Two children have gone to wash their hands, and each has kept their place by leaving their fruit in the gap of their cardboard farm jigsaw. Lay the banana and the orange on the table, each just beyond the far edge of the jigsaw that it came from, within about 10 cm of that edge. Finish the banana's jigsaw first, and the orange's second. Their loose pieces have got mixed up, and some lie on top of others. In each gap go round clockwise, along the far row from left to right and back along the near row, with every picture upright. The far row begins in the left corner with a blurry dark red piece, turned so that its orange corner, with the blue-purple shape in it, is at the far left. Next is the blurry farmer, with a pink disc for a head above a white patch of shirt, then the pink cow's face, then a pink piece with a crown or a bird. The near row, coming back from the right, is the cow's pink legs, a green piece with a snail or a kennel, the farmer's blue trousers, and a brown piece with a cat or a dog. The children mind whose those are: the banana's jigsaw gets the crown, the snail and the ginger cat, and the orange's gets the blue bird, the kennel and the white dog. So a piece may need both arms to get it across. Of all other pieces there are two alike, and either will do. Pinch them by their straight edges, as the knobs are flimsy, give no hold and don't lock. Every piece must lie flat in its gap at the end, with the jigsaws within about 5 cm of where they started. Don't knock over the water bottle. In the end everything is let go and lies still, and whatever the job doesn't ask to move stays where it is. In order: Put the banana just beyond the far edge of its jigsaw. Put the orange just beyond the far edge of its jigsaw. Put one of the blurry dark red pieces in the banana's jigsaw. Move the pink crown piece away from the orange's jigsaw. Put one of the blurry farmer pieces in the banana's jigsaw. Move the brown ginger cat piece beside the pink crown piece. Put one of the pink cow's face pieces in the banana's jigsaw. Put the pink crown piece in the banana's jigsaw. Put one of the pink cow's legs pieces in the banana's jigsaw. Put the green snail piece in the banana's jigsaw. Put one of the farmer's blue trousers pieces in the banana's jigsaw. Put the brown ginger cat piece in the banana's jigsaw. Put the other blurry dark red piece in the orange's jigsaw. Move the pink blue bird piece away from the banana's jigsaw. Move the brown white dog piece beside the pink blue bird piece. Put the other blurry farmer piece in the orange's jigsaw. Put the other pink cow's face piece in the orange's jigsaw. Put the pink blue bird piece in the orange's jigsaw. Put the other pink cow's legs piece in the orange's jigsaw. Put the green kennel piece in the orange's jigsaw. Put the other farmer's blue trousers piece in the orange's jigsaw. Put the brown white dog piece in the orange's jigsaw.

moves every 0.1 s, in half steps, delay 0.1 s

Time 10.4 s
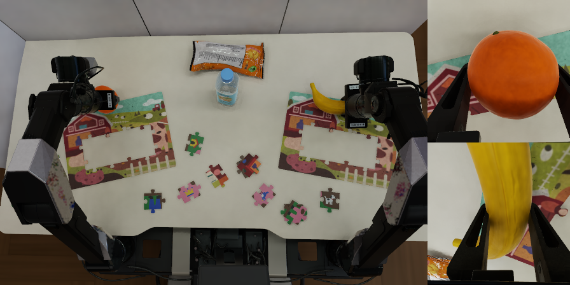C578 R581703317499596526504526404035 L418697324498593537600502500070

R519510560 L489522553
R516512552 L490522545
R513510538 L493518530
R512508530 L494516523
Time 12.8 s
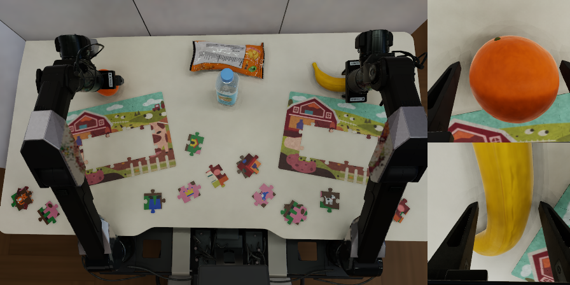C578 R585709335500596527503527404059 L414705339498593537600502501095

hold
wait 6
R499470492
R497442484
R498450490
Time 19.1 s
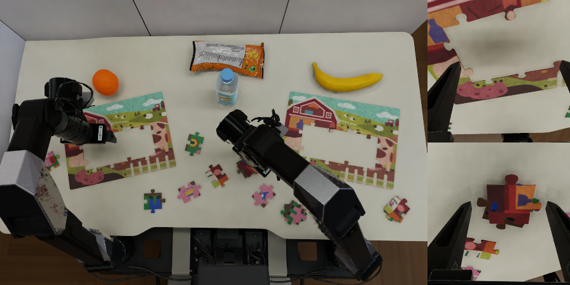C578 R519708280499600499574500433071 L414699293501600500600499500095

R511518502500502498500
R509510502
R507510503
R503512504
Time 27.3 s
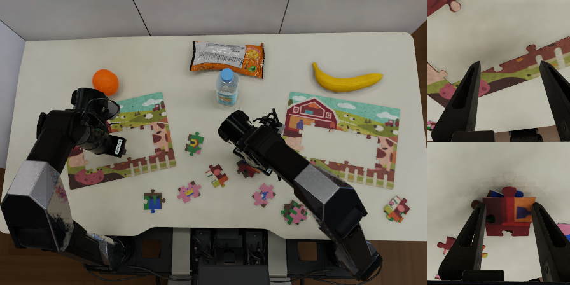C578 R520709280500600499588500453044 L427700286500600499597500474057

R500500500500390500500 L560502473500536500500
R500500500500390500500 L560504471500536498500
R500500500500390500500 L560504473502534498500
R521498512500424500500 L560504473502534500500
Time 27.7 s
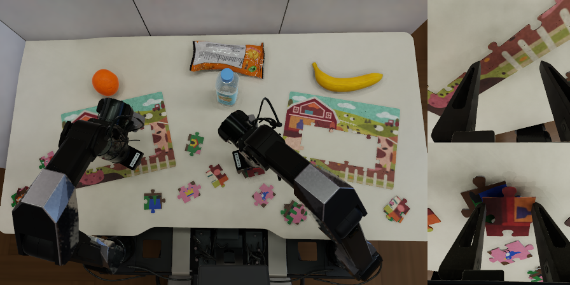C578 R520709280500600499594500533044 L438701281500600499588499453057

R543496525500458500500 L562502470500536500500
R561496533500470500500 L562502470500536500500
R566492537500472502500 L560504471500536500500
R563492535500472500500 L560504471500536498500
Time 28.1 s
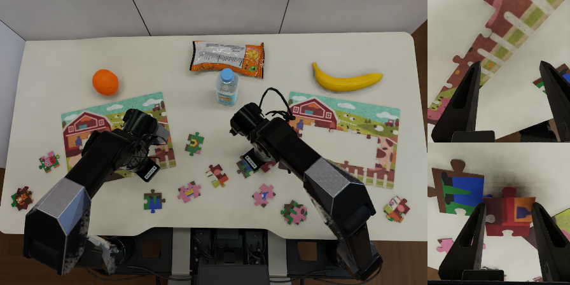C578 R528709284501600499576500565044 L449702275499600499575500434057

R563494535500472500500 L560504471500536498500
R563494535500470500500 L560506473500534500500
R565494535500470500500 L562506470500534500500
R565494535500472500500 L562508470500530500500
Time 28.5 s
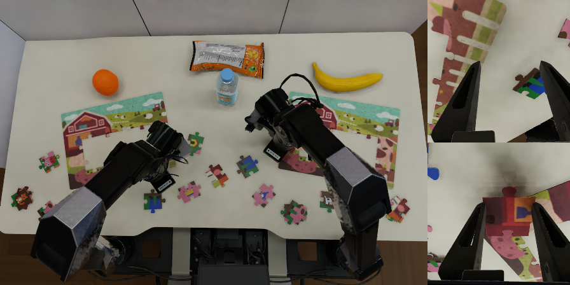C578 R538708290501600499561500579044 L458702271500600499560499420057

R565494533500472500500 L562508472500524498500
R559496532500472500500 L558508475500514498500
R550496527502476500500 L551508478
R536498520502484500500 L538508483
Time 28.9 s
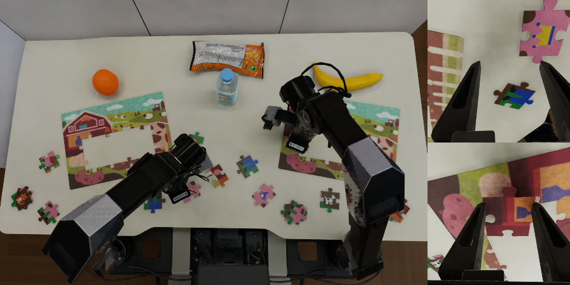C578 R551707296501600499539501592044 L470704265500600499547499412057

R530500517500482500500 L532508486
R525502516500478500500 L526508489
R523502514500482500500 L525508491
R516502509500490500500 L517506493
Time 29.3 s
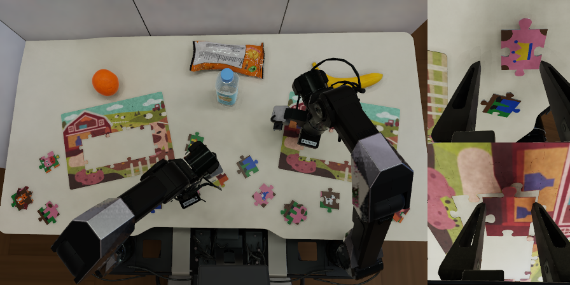C578 R556706299501600500526500597044 L475705262500600499547499412057

R511506506500494500500 L513508495
R509510504500492500500 L513510495
R507514505500492500500 L513512494
R507516503 L509514496
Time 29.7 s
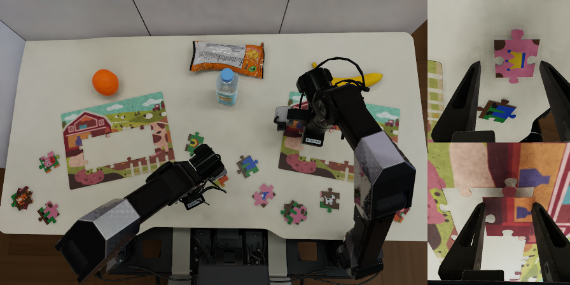C578 R558707300500600500520500598044 L478706262500600500546500411057

R504518501 L506516497
R502512502 L502512498
R502506500 L502506498
hold
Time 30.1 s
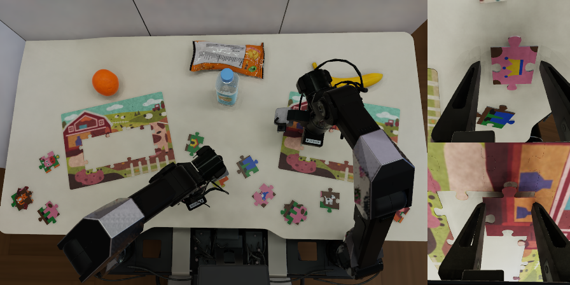C578 R558709300500600500519500598044 L478708261500600499546499411057

hold
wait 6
R500502502500500500507 L504506499
R502504502 L506512497
R502504502 L503514495
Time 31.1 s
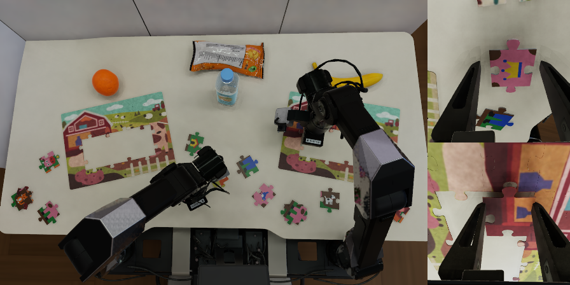C578 R558710301500600500519500598044 L479709261501600499546499411057

R500506500 L501516496
R500506500 L500516498
R500506500 L498516498
R500504500 L498508498
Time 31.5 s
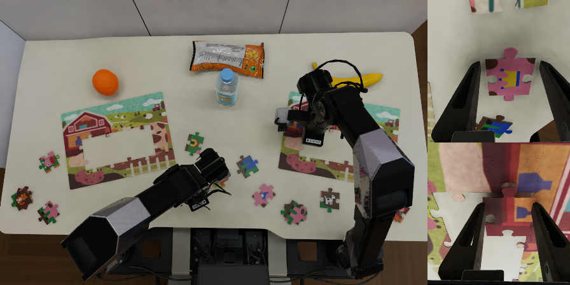C578 R559711301500600500519500598044 L480712261501600499546499411057

L498504500
L498504500
L498504500
L498504500
L498504500
L498504500
L498504500
L498504500
L500504498
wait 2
R500500500500500500514 L498504500500502502481
R500500500500500500510 L498504500500502502481
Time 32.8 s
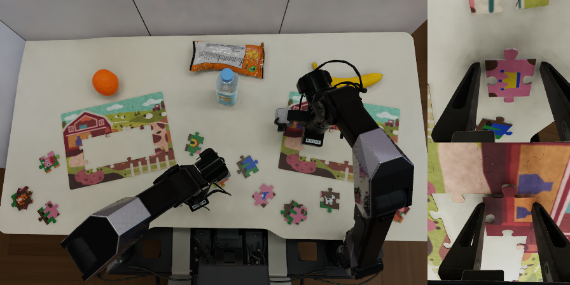C578 R559711301500600500519500598046 L480712261501600500546499411053

R500500500500500500505 L500504498498502502489
L498504498498500502495
L498504498498500502495
L498504498498500500495
L498504498498502500505
L498504498
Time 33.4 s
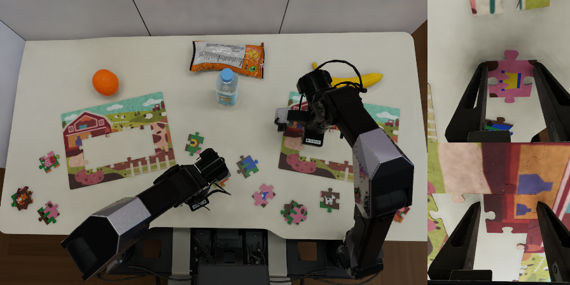C578 R559711301500600500519500598054 L480712261501600500546500411044

L499504496
L500504498
L500504498
L498504498
L498504498
L500504498
R500490500 L500496498
R500478500 L498488498
R517466485500516500500 L506482497500502500500
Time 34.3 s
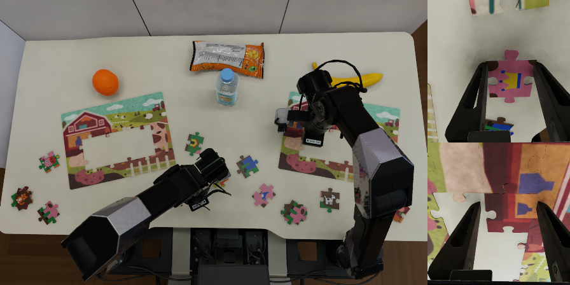C578 R559710300501600499519501598054 L480712261500600499546499411044

R535460471502532500500 L513478495500506500500
R552468460502540500500 L527476493502510500500
R553478458502542500500 L535478490500514500500
R551490458500542500500 L538486487500518500500
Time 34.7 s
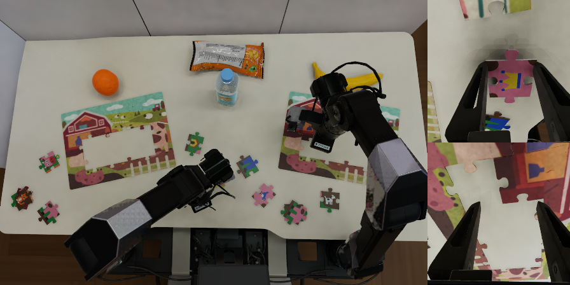C578 R565705295501600499539501592054 L483708260500600499542499409044

R549494458500540500500 L538492487500518500500
R547496459500540500500 L538496487500516502500
R546496461502542500500 L540496486500516500500
R544496461502542500500 L538498487500518500500
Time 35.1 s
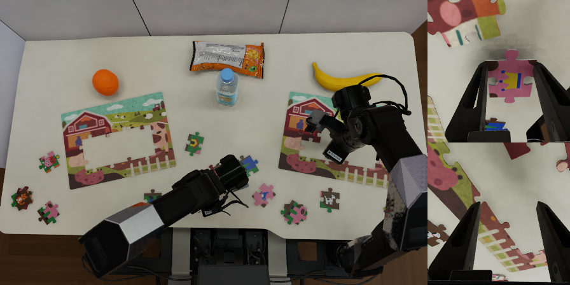C578 R574704287501600498563501578054 L490707257500600499532499405044

R544496461500540500500 L536498487500518502500
R546498463500540500500 L536498487500516502500
R546498463502542500500 L537498489500516500500
R546498461502542500500 L535500490500516500500
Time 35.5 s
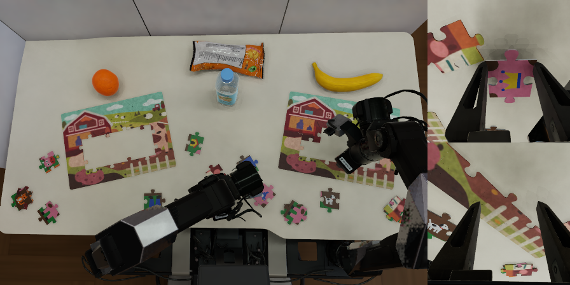C578 R582704281501600498580501560054 L497707255500600499522499403044

R544496461502540500500 L535500490500514500500
R544498463502542500500 L532502488500514500500
R546498463500542500500 L532504488500512500500
R546498463500542500500 L526504489500508502500
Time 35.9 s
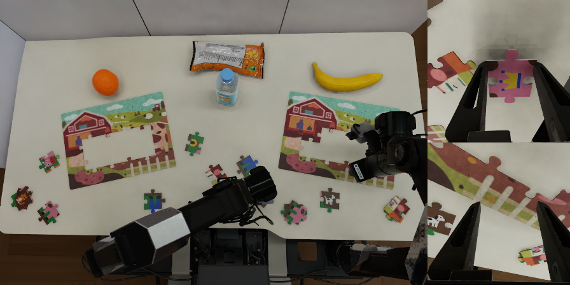C578 R591704273500600498595500532054 L504707253500600499512499401044

R546498461502542500500 L523506492
R544498461502542500500 L519508492
R544498461502542500500 L515508495
R546498463500542500500 L509508496
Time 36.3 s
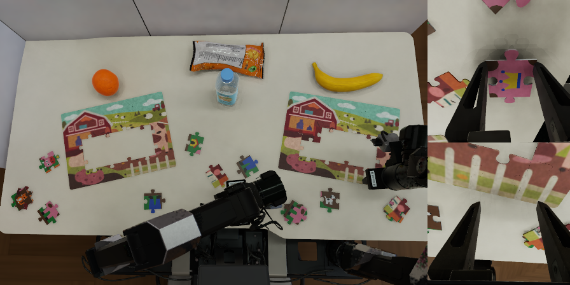C578 R600704266500600498600500504054 L509709252500600499509499400044

R546498463500542500500 L504508497
R544500463500544500500 L500508500500500500507
R544500461502544500500 L500508500
R528500475502526500500
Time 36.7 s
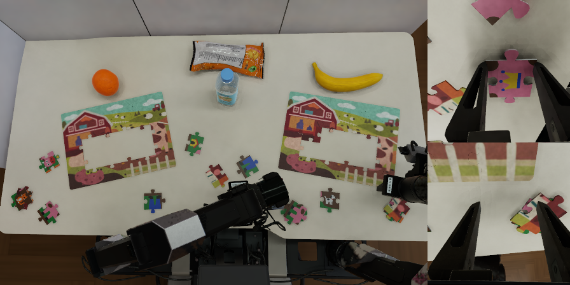C578 R607704260499600498598500479054 L510711252500600499509499400044

R525502479500526498500 L500502500
R525504479500528498500 L500502500
R523502480500526500500
R519504484502528500500
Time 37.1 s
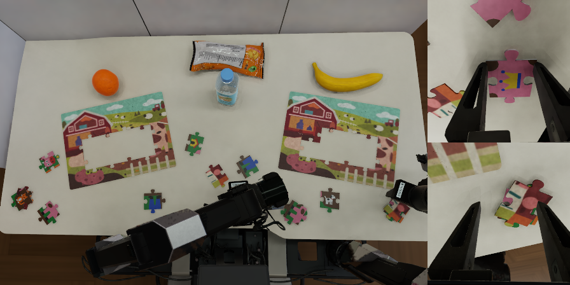C578 R613705254500600498591500459054 L510712252500600499509499400044

R518506487502530500500
R514506487500526500500
R507502493500514500500
R505506495500518500500 L500500500500500500514
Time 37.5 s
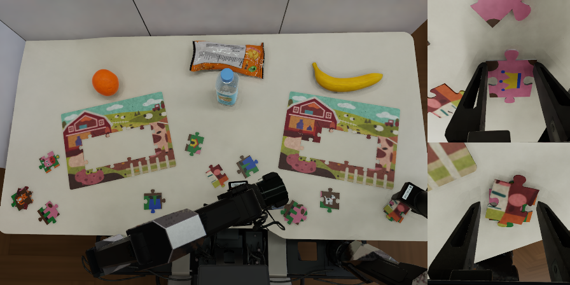C578 R616706252499600499583500444054 L510712252500600499509499400044

R506510497502528500500 L500500500500500500509
R505510495500526500500 L498500500500500500505
R502510498500522500500
R500512500500524500500
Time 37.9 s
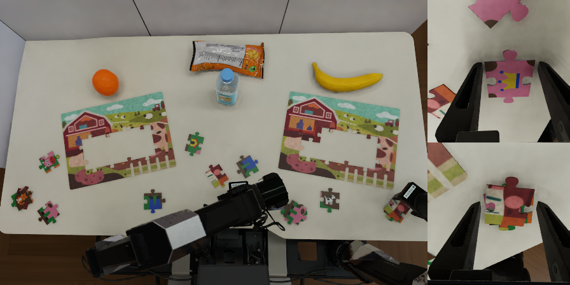C578 R617708251500600499573500431054 L510712251500600499509499400053

R500508500500514500500
hold
hold
hold
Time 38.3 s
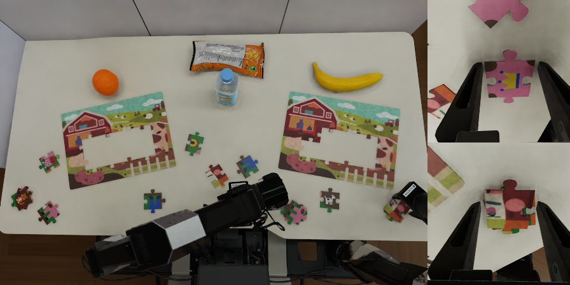C578 R617709251500600499567500426054 L510712251500600499509499400053

R502504500
R502510500
R502514500
R500514498
R500508498
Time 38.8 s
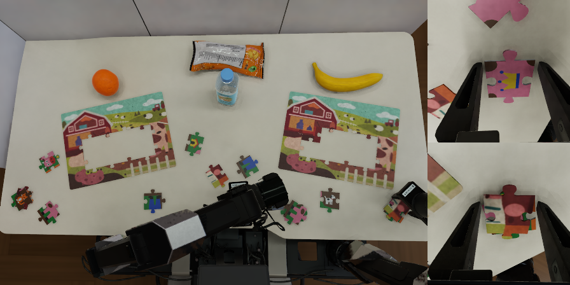C578 R617711251500600499567500426054 L510712251500600499509499400053

hold
hold
hold
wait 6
R500500500500500500484
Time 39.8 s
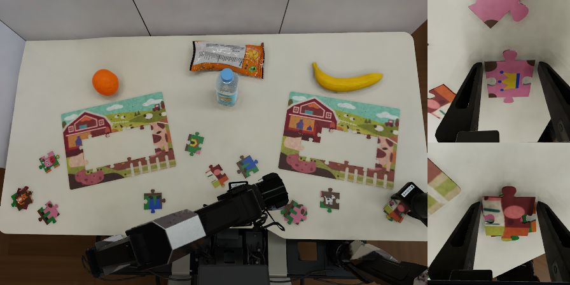C578 R617711251500600499567500426054 L510712251500600499509499400053

R500500500500500500484
R500500500500500500491
R500500500500500500495
R500500500500500500495
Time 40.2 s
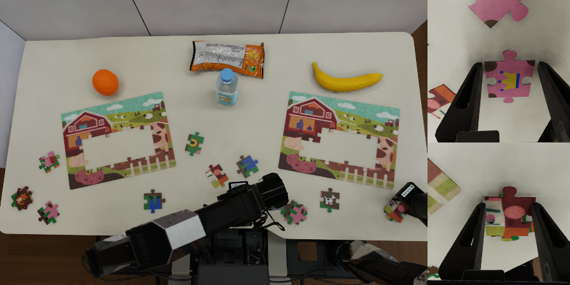C578 R617711251500600499567500426044 L510712251500600499509499400053

R500500500500500500495
R500500500500500500505
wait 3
R500494500 L500490500
R500486500 L500478500
R497480505500496500500 L476466502500498500509
R494478509502492500500 L454458506502494498509
R494486509502492500500 L460464505502496498506
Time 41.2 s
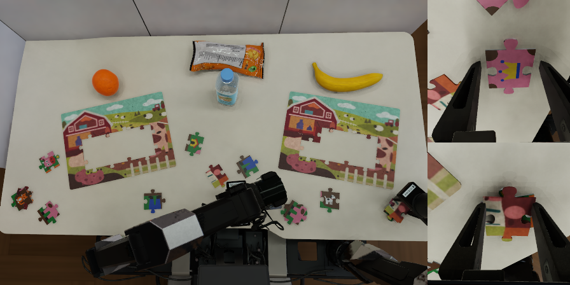C578 R617710251499600498567499426044 L507710252498600498510498401059

R486484515502486500500 L458470506503496495500
R481480520500478500500 L446480506503494495500
R474480527502472500500 L432484508502492498500
R473486529502472500500 L437482510503492495500
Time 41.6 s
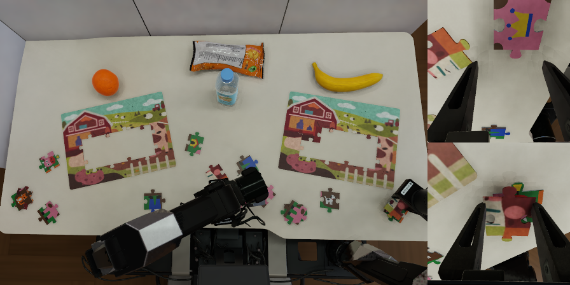C578 R615707253499600498573499432044 L498707252497600498513498401062

R471490530500472500500 L440484507503492495500
R473492527500472500500 L440486507503492495500
R473494527500470500500 L441488509503492495500
R472494525500472500500 L441488509503492495500
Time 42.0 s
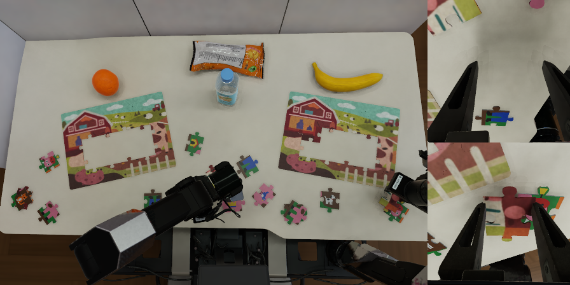C578 R610705258500600499586499449044 L484706254498600498520498402062

R474496525500472500500 L441490509503492495500
R474496525502472500500 L441490509503490495500
R474498525500472500500 L441490509502490498500
R474498525500472500500 L443490511504492497500
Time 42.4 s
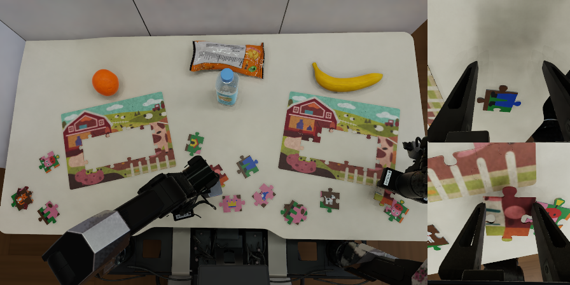C578 R606704263500600499594499465044 L472705255499600498526498403062

R474498525500472502500 L443492511504492497500
R474498523500472502500 L441492509503490495500
R474498523500472500500 L441492509504490497500
R474498523500472500500 L441492511504490497500
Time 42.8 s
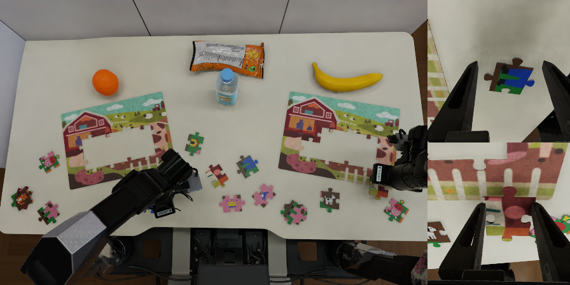C578 R602704267500600499598500481044 L461705256499600497530498405062

R474498523500472500500 L441492511504490497500
R476498523500472500500 L441492511504490497500
R474498523500472502500 L441492511504490497500
R474498523500474502500 L439494511504490497500
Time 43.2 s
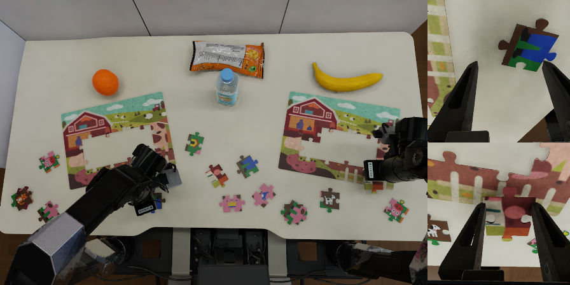C578 R597704271501600499600500502044 L448705258499600497536497407062

R474498523500474500500 L439494511504490499500
R474498523500472500500 L439494511504488499500
R474498523500472500500 L439494509504488499500
R474498523500472500500 L438494507504488499500
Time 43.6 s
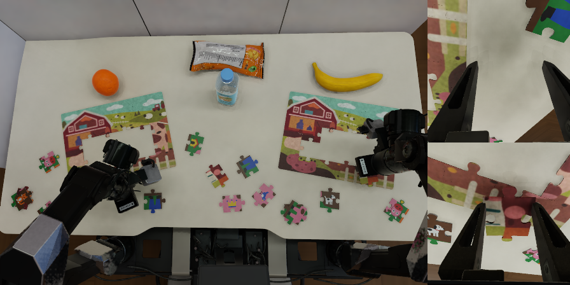C578 R593704276500600499598500520044 L436705259500600497541497409062

R474498523500472500500 L438494507504490499500
R474498523500474502500 L438494507504490499500
R473498521500474502500 L438496505504488499500
R473498521500474500500 L438496503504488499500
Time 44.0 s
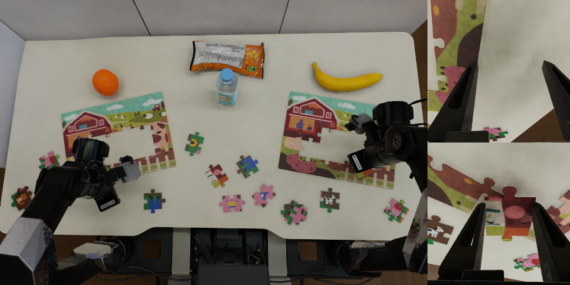C578 R590704279501600499594500535044 L426705260500600497545497411062

R473498521500472500500 L435496502504488499500
R474498523500472500500 L435494502504488501500
R474498523500474500500 L435494502502488502500
R472498524500472500500 L435496502502488502500
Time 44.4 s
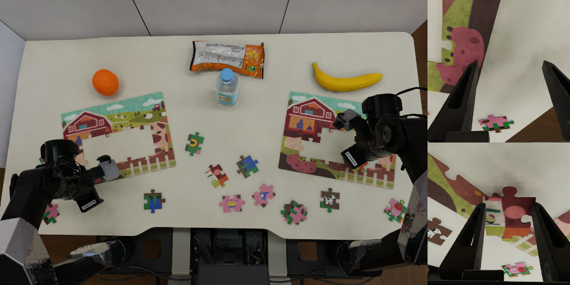C578 R585704284501600499584500554044 L412705259501600498551497414062

R473498521500472502500 L435496502502488502500
R473498521500474502500 L437496499502490502500
R473498521500474500500 L435496500502490502500
R472500524500472500500 L435496498502490500500
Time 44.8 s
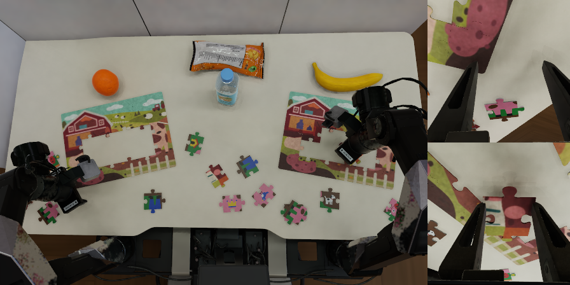C578 R582704288501600499575500567044 L402705259501600498556498417062

R472502524500472500500 L435498498502494500500
R473502521500474500500 L435498498
R473500519500474500500 L435498498
R473500519500474502500 L435496498
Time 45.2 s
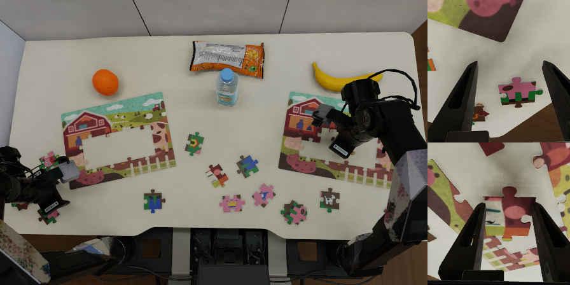C578 R577705292501600499559500581044 L388705258502600499558498418062

R475502519500474502500 L434498496
R479504518500474500500 L434498496
R480504514500472500500 L434498496
R482504511500472500500 L434500496
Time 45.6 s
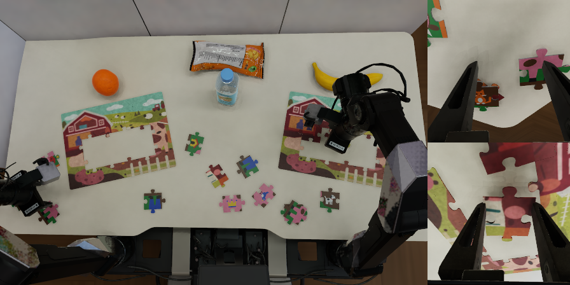C578 R574705296501600500543500590044 L376705257502600499558499419062

R483504509500476500500 L438502497
R485506509500478500500 L447502498
R489504506500484502500 L461502499
R492504503500488502500 L467504500
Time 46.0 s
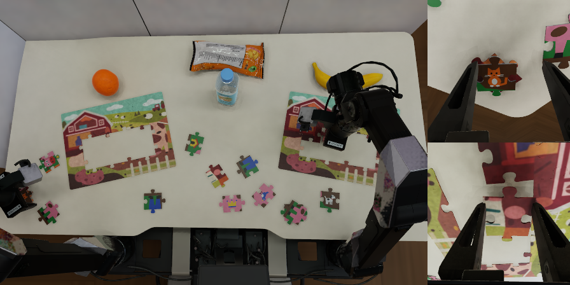C578 R572707298501600499528501596044 L366705256502600500559499419062

R494504501502488500500 L471504499
R494506501500488500500 L476502500
R494504499500492500500 L484500501
R494504499 L488502502
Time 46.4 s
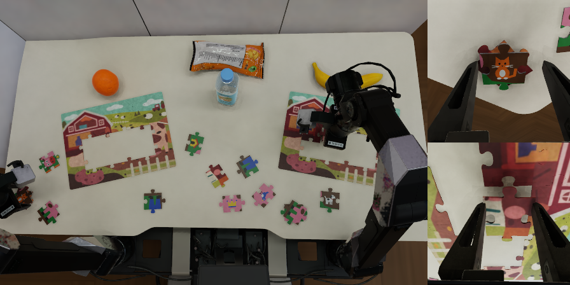C578 R571708298501600500521500598044 L361707255502600499559498419062

R494506499500494500500 L488504502
R495506497500492500500 L486506503
R495508497 L488508502
R495508497 L492510503
